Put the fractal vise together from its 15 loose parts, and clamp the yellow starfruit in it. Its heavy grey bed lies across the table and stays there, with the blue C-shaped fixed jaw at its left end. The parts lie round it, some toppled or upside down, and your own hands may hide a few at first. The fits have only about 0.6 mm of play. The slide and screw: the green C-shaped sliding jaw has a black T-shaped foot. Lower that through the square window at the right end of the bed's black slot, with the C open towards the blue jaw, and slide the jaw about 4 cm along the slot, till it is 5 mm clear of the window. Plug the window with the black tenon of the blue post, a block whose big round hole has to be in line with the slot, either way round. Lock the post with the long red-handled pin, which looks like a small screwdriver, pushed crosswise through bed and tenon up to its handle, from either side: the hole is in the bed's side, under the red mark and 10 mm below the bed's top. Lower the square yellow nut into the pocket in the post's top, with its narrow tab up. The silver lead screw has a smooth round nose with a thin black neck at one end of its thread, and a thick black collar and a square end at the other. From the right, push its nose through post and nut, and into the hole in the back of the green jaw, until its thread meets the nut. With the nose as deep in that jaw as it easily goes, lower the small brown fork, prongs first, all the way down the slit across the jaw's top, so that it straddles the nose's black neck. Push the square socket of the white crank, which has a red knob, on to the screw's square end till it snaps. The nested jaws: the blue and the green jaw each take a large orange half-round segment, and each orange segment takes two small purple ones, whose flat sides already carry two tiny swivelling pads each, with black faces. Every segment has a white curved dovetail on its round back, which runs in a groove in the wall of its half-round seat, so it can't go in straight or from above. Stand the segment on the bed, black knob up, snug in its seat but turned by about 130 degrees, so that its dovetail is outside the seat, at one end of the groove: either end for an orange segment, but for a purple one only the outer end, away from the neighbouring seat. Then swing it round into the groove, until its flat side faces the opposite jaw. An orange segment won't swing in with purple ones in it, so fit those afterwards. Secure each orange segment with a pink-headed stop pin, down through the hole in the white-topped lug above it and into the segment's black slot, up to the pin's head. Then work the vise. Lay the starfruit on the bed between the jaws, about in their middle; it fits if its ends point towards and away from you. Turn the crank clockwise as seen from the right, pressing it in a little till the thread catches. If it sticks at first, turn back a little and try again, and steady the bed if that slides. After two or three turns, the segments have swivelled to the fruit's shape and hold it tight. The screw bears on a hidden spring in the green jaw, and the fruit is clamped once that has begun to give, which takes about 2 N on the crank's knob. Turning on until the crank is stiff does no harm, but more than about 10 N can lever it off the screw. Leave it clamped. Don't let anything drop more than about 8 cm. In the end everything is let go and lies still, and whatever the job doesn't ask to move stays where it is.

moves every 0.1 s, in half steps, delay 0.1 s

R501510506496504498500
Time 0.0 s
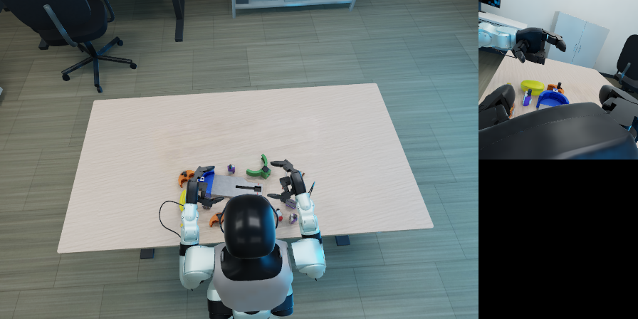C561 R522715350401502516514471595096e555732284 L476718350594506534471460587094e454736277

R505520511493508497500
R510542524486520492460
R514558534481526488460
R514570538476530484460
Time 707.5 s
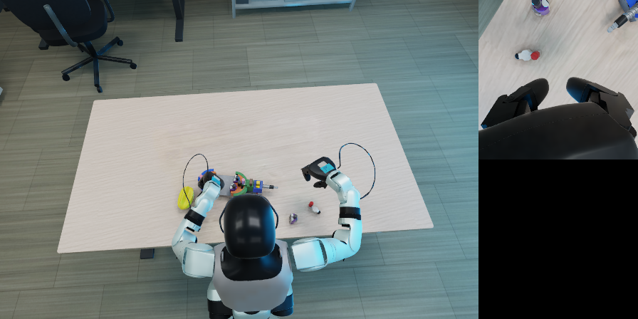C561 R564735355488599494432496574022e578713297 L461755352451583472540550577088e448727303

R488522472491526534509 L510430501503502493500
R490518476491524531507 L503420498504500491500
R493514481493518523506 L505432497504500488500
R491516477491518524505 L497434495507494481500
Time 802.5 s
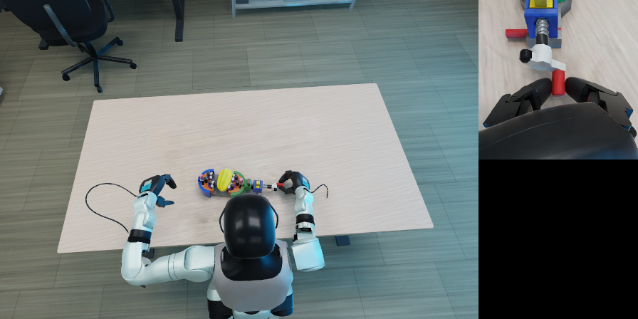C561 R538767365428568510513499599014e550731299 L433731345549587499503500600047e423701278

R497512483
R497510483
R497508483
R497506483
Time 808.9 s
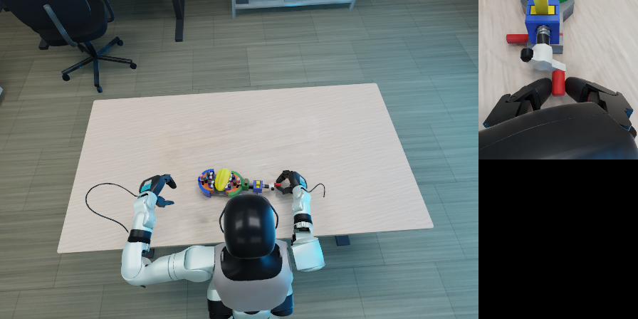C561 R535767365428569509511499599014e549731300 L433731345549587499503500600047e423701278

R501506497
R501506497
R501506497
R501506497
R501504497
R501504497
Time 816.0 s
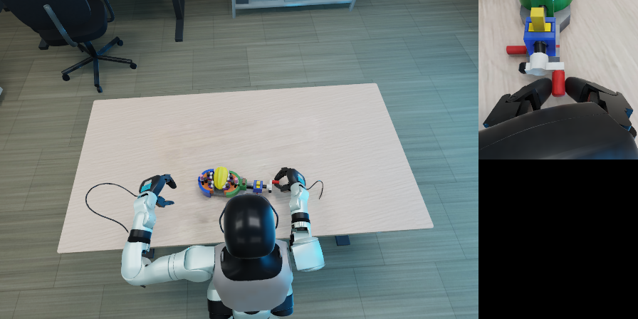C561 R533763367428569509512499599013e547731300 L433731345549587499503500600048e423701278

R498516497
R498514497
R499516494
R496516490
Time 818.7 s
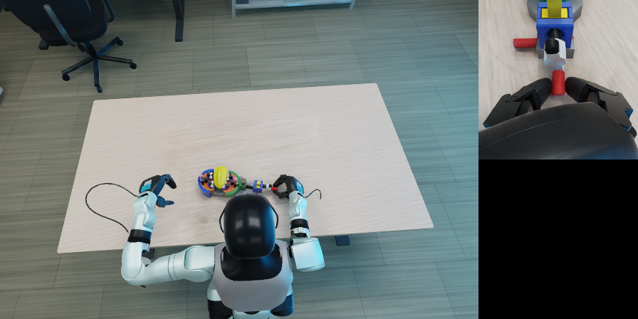C561 R532769362427567511514499599013e546733295 L433731345549587499503500600048e423701278

hold
hold
R494502494
R489504493499498498491
R489506490
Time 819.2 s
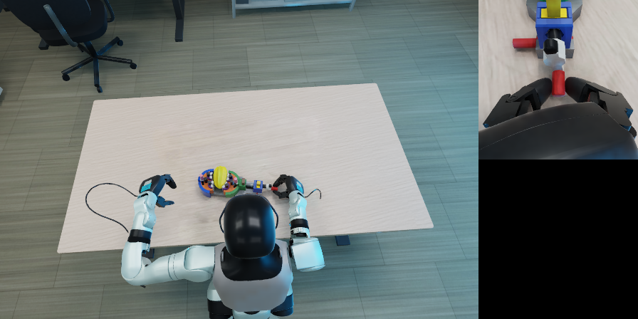C561 R532769362427567511514499599013e546733295 L433731345549587499503500600048e423701278

R491510489
R491508489
R492506491
R495506491
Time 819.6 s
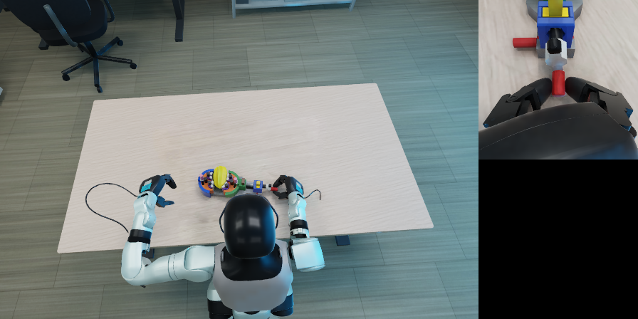C561 R532769361428568513515497599013e546733295 L433731345549587499503500600048e423701278

R496506493
R494506494
R493506493
R496506493
R496506493
R497506495
R497506495
R497506495
R497506495
R494502494
R494500494
R495502491
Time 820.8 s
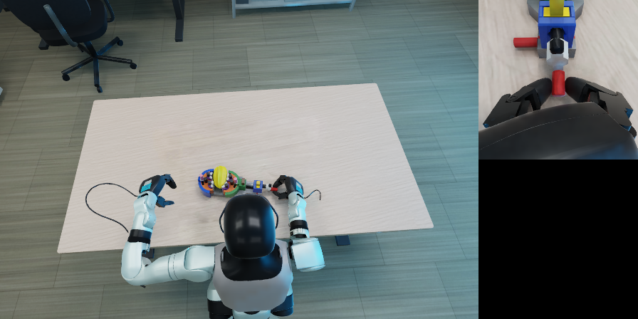C561 R532769361428568512514498599013e546733294 L433731345549587499503500600048e423701278

R495504491
R496504493
R496504493
R495504496
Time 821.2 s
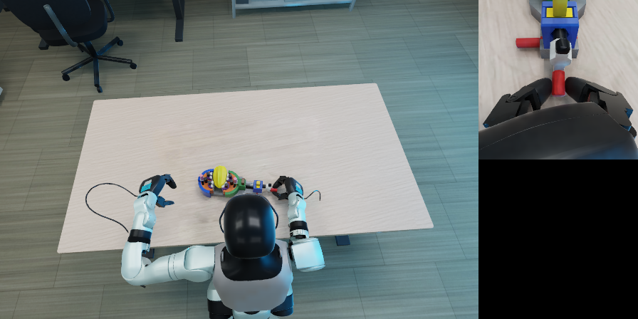C561 R531769360428568512514498599013e546733294 L433731345549587499503500600048e423701278

R495504496
R495504496
R495504496
R495504496
R495504496
R495504496
R495504496
R495504496
R495504496
R496498498
R496492498
R494496494
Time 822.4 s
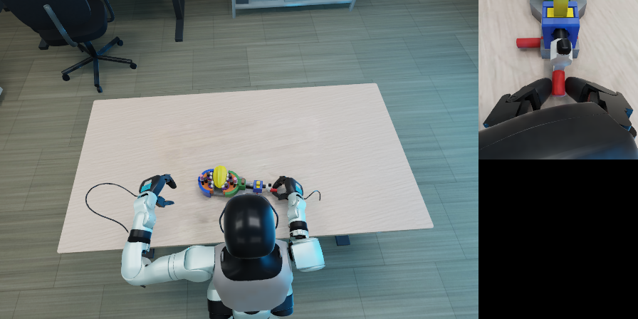C561 R531769360428568511514499599013e545733293 L433731345549587499503500600048e423701278

R494498494
R496498498
hold
hold
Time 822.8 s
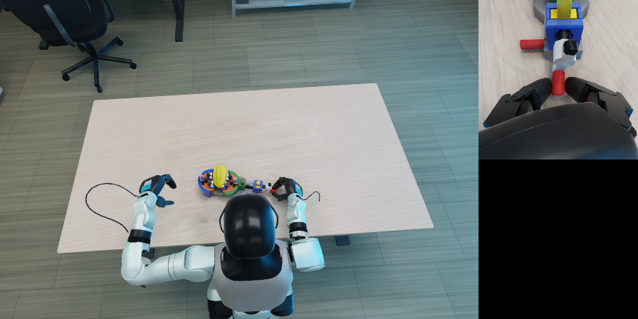C561 R531769359427568511515500599013e545734293 L433731345549587499503500600048e423701278

hold
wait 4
R499494498
R500488496
R502486496
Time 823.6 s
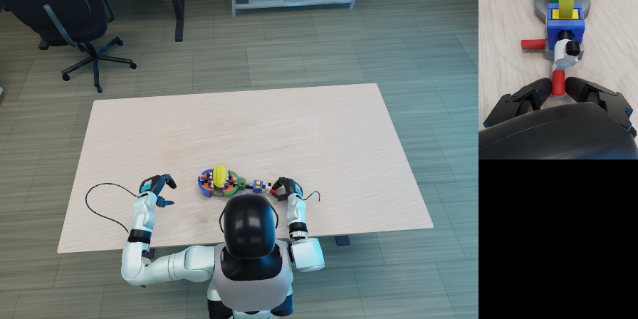C561 R531768358428568510514500599013e545734292 L433731345549587499503500600048e423701278

R502484496
R500482496
R501482497
R500482500
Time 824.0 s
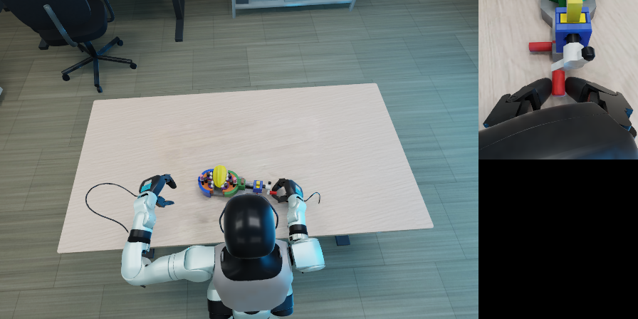C561 R530767356427568509513501599013e545734290 L433731345549587499503500600048e423701278

R500480500
R500480500
R498478501
R499478503
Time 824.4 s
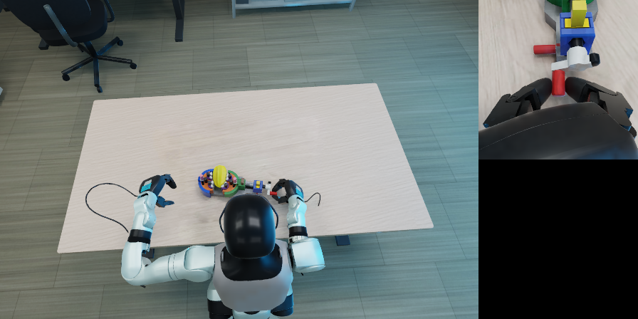C561 R530765355427568509513501599013e545734289 L433731345549587499503500600048e423701278

R499480503
R499478506
R499476506
R499478506
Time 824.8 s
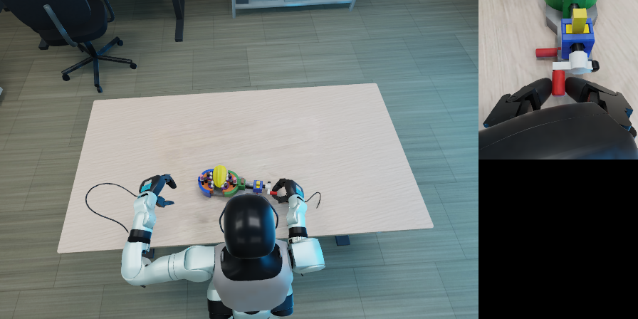C561 R530763355427568509513501599013e544734288 L433731345549587499503500600048e423701278

R498478508
R498478508
R499478510
R498476513
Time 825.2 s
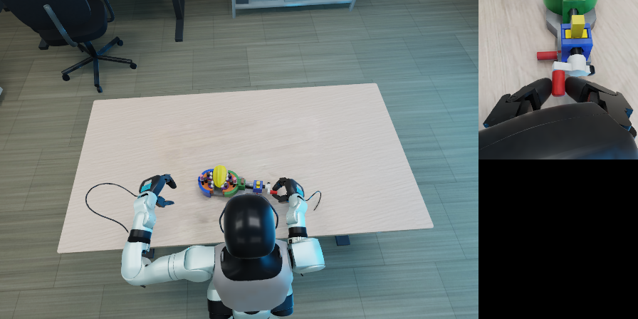C561 R530761355428568509514502599013e544734288 L433731345549587499503500600048e423701278

R498476515
R498478515
R497482514
R497486511
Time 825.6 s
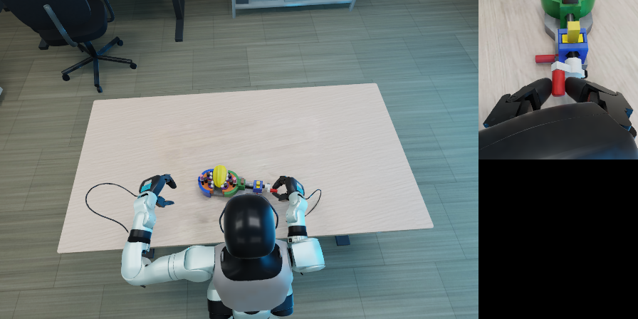C561 R530759356428568509514502599013e544734289 L433731345549587499503500600048e423701278

R497486511
R496486509
R496488509
R499490506
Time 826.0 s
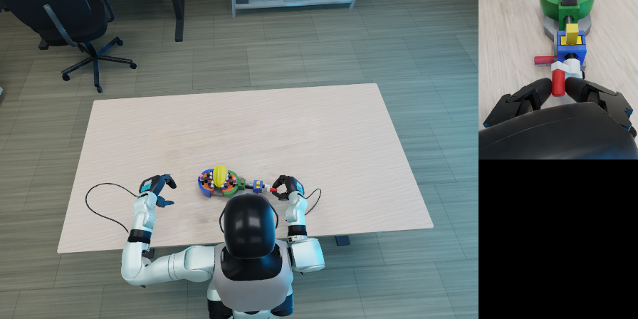C561 R530758356427568509514502599013e544734289 L433731345549587499503500600048e423701278

R500494504
R499496503
hold
hold
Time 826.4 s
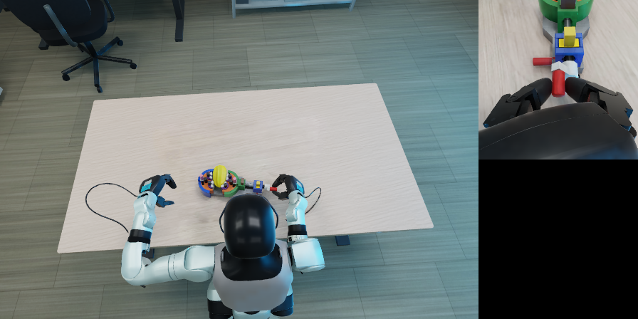C561 R530757357428568510514500599013e544734290 L433731345549587499503500600048e423701278

hold
R503496505
R505494509
R507494512
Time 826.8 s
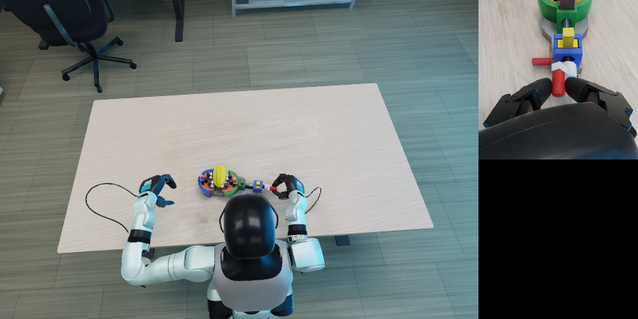C561 R530757358428568510513499599013e544734290 L433731345549587499503500600048e423701278

R508498509
R509498511
R508498514
R507498515
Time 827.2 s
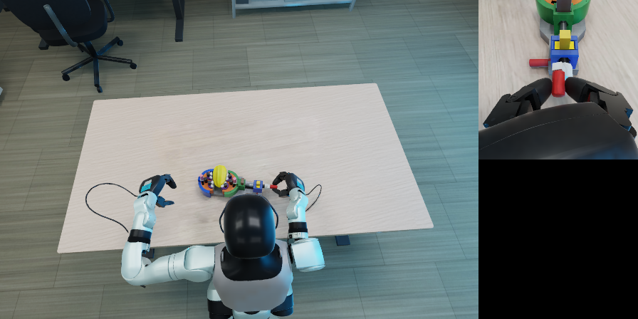C561 R530756359427568509512500599013e545734292 L433731345549587499503500600048e423701278

R507500515
R508502516
R507502515
R507506515
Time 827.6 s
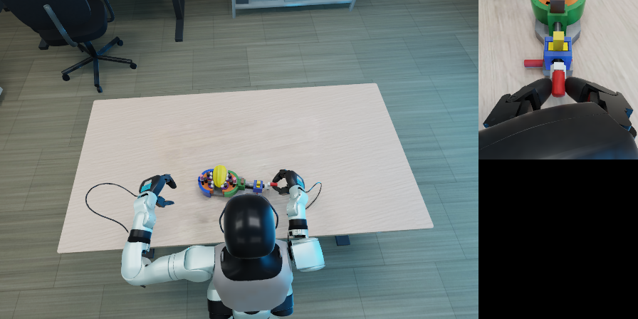C561 R530756362427568509512500599013e545733295 L433731345549587499503500600048e423701278

R507508515
R507508515
R506510513
R507512512
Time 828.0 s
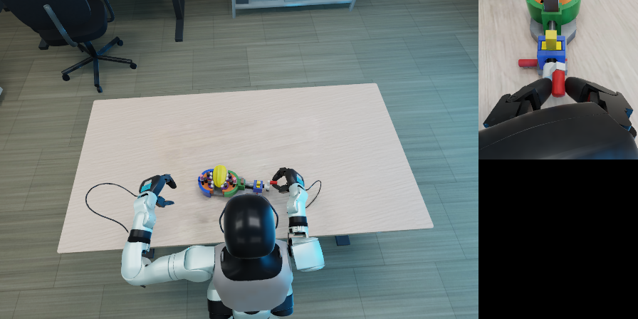C561 R530757364427568509512500599013e545733297 L433731345549587499503500600048e423701278

R506512510
R505514509
R505516509
R507516507
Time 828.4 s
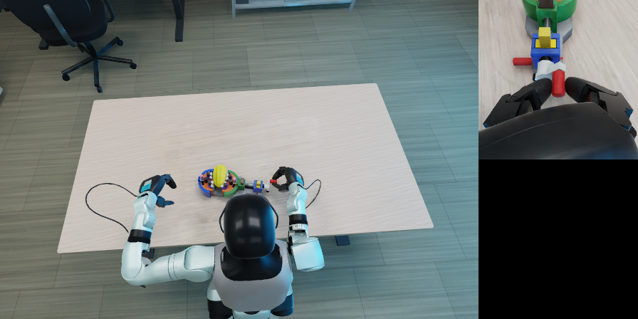C561 R530758366427568510512499599013e545732298 L433731345549587499503500600048e423701278

R506518506
R506518506
R507518503
R506518501
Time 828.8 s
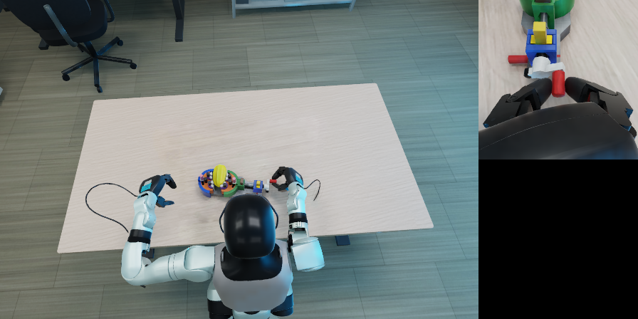C561 R530760367427568510512499599013e545732300 L433731345549587499503500600048e423701278

R506518501
R506518499
R505520497
R505520497
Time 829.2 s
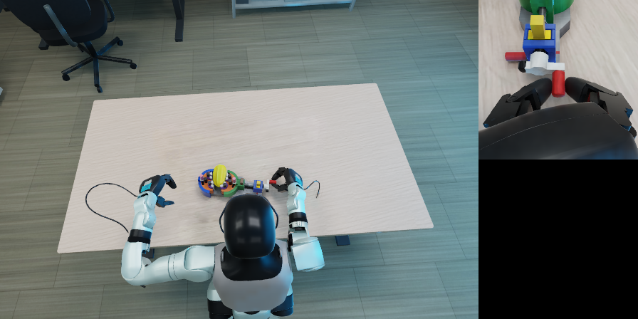C561 R530763367427568510512499599013e545731300 L433731345549587499503500600048e423701278

R504520495
R505520492
R504520491
R504518488
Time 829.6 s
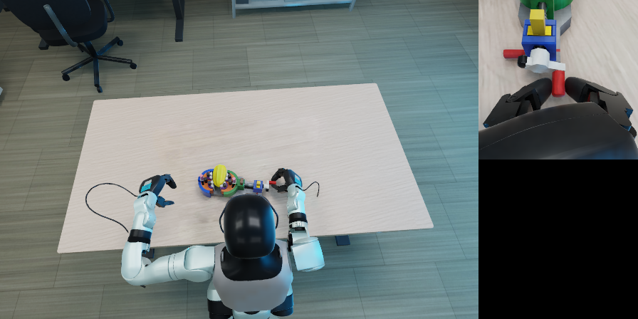C561 R530764367427568510512498599013e545732300 L433731345549587499503500600048e423701278

R504516488494502499491
R504514491494502499491
R505512492494502499491
R505512492
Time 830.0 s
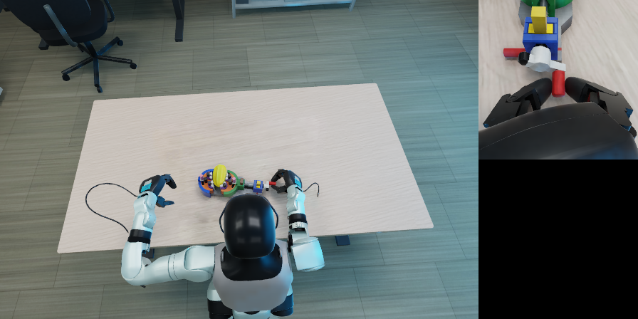C561 R530765366427568511512497599013e545732299 L433731345549587499503500600048e423701278

R505512492
R505512492
R505512492
R504510495
R504508495
R504508495
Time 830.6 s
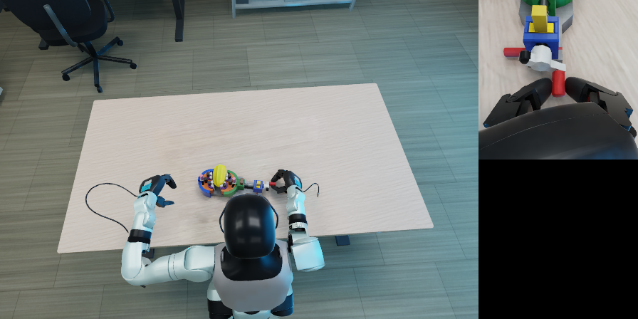C561 R530766366427568510512498599013e545732299 L433731345549587499503500600048e423701278

R505506497
R500500500500500500491
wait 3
R497500499
R496500498497502499491
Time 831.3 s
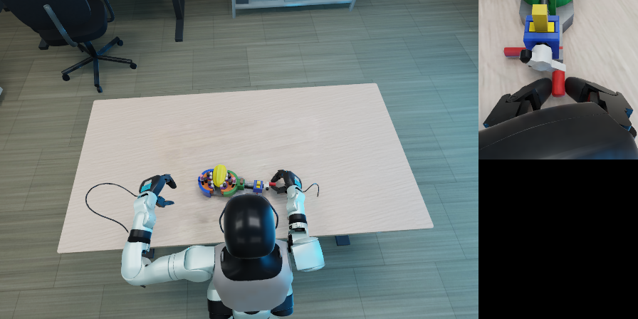C561 R530766366427568510512498599013e545732299 L433731345549587499503500600048e423701278

R495504496
R497506495
hold
hold
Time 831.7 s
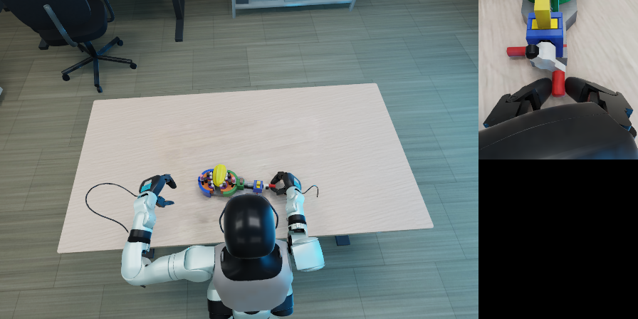C561 R529767364427568509514501599013e545732299 L433731345549587499503500600048e423701278

hold
hold
hold
hold
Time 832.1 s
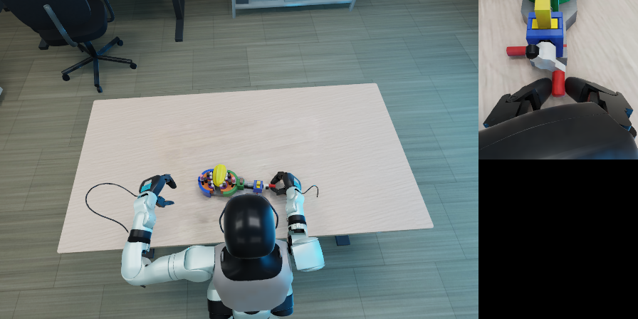C561 R529767364427568509513501599013e545732299 L433731345549587499503500600048e423701278

hold
hold
R499500498
R499504494
R496508490
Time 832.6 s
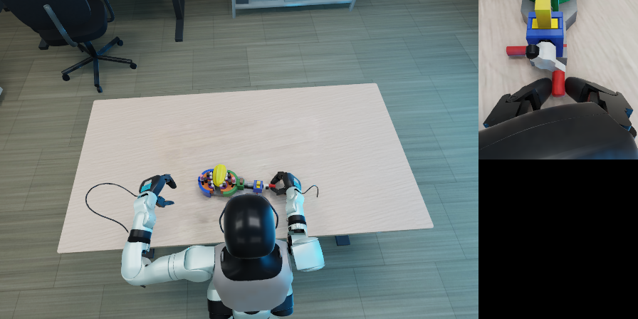C561 R529767365428568510513500599013e545732298 L433731345549587499503500600048e423701278

R497512488
R498512489
R499510491
R499510491
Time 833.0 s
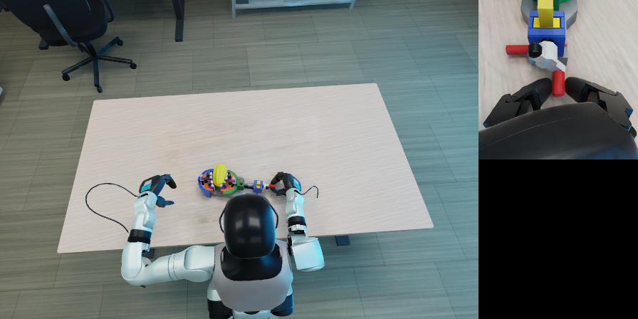C561 R529768364428568512514497599013e545732298 L433731345549587499503500600048e423701278

R499510491
R499510491
R499510491
R499510491
R499510491
R501510490
R501510490
R499510491
R499510491
R500508493
R501504494
R501500497497500502491
R503496501498500501491
R502494503
R502492503500500500491
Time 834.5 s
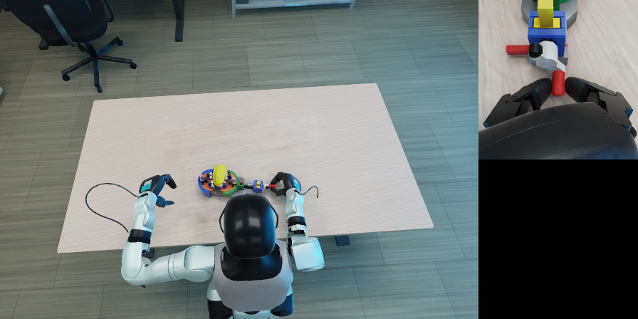C561 R529768364428568511514498599013e545732298 L433731345549587499503500600048e423701278

R502492503503500501521
R502492503503500501521
R502494503503500501516
R502494503503500501510
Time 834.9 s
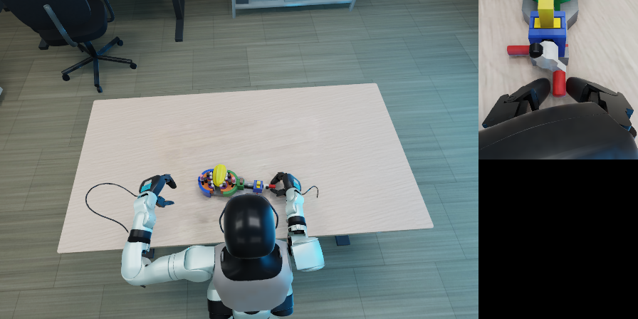C561 R529768364428568511513499599019e545732298 L433731345549587499503500600048e423701278

R503492505503500501507
R503492505503500501506
R502494503503500501505
R502494503503500501505
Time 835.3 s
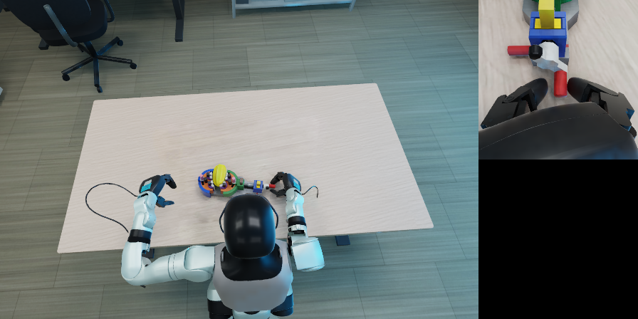C561 R529767364428568511513498599023e545732298 L433731345549587499503500600048e423701278

R507492503
R513488502
R522478498
R532470494
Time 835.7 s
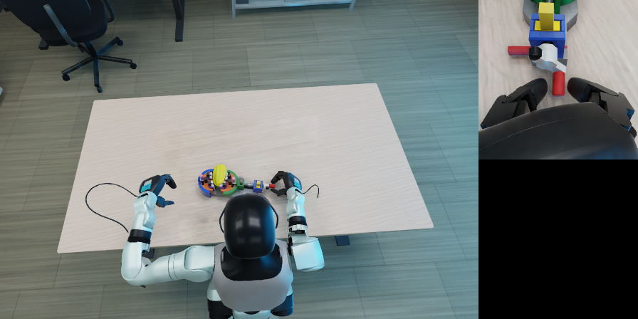C561 R530766364428568511512497599024e546732297 L433731345549587499503500600048e423701278

R542458495
R547448497
R553438498
R559432496
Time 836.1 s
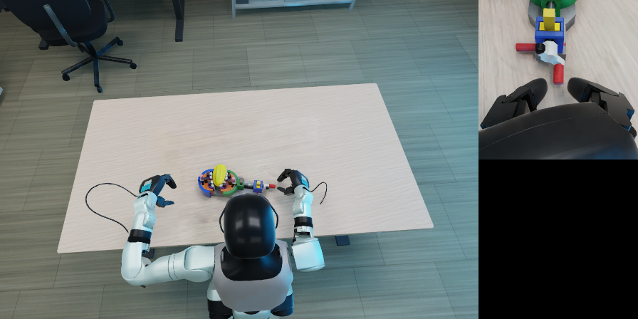C561 R537759364428569510511497599024e549732296 L433731345549587499503500600048e423701278

R548444498500502500500
R536460497
R520480497
R511490498
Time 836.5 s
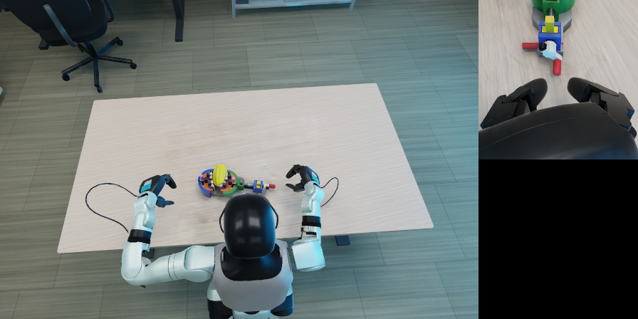C561 R544750363428569510511497599024e553731296 L433731345549587499503500600048e423701278

R507496500
R506498501
R506498501
R504500500
R504500500
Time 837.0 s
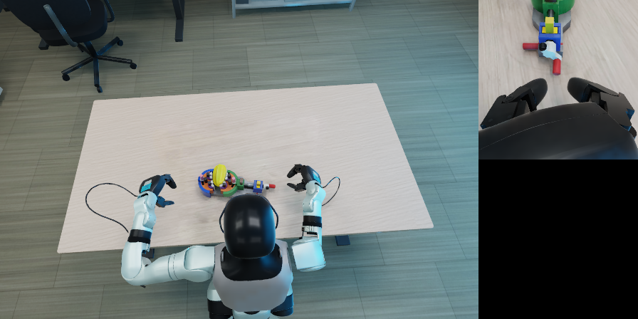C561 R545749363428569510512497599024e554731297 L433731345549587499503500600048e423701278

hold
hold
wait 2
R489514502
R478528502498502501500
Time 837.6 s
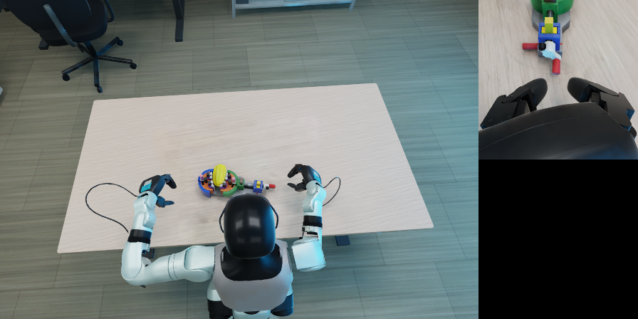C561 R545749363428568511512497599024e553731296 L433731345549587499503500600048e423701278

R464544503497500502510
R459548502496500500510
R464544503496498498509
R469534503499498498507
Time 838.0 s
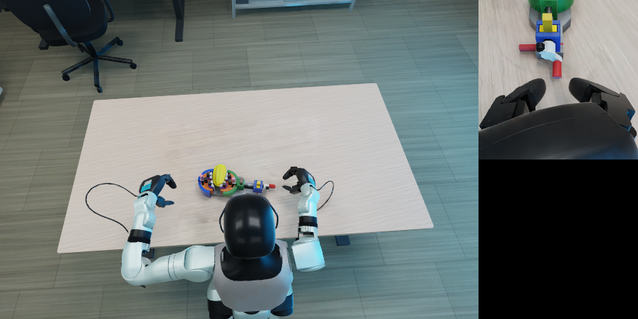C561 R540756363427567511514499599027e551732296 L433731345549587499503500600048e423701278

R474528504499498498505
R479520501499498498505
R480516503
R482514502
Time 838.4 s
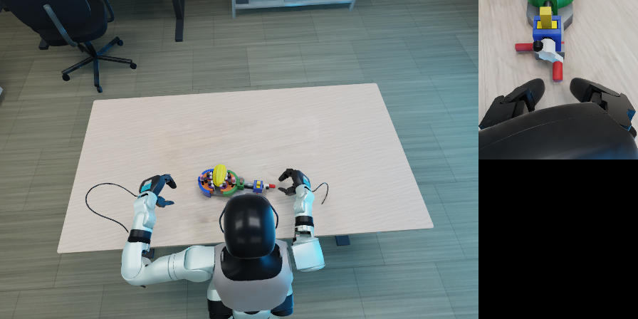C561 R537760364427567510514500599029e549732297 L433731345549587499503500600048e423701278

R482514502
R482514502
R480514503
R482512502
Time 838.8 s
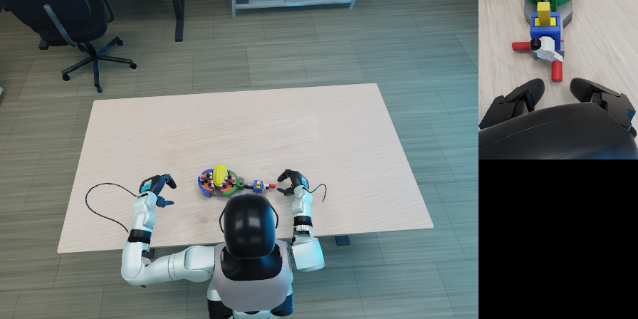C561 R536763364427567511515500599030e548732297 L433731345549587499503500600048e423701278

R487508501
R488502500
R489500502
R491500501
